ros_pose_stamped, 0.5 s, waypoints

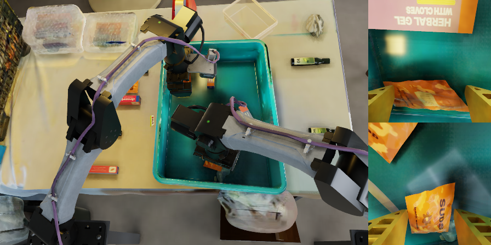R 210 18 15, -1 0 -100, -38 -93 0, 50. L 444 110 17, 5 -11 -99, -100 0 -5, 79. Camera -1 0 846, 34 12 -93, 4 -99 -12
right_pose: {position: {x: 0.2096, y: 0.0181, z: 0.0147}, orientation: {x: -0.981, y: 0.192, z: 0.008, w: 0.000}}
right_gripper: {position: 0.0497}
left_pose: {position: {x: 0.4438, y: 0.1099, z: 0.0171}, orientation: {x: 0.706, y: -0.706, z: 0.056, w: 0.020}}
left_gripper: {position: 0.0785}

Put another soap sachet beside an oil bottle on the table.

right_pose: {position: {x: 0.2098, y: 0.0185, z: 0.0146}, orientation: {x: -0.981, y: 0.192, z: 0.008, w: 0.000}}
right_gripper: {position: 0.0266}
left_pose: {position: {x: 0.4426, y: 0.1114, z: 0.0156}, orientation: {x: 0.707, y: -0.705, z: 0.054, w: 0.018}}
left_gripper: {position: 0.0645}
